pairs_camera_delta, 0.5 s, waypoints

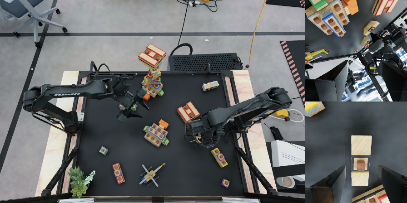R 258 167 960, 0 41 91, -100 -1 0, 46. L -41 51 853, 75 52 41, 63 -76 -18, 44. Camera 1010, 0 -41 -91

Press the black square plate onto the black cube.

R: position x=-34 y=-72 z=+19 rotation rx=-0.1 ry=+14.2 rz=+30.9 grip=+1 | L: position x=+0 y=+0 z=+0 rotation rx=+0.0 ry=-0.1 rz=-0.1 grip=+1
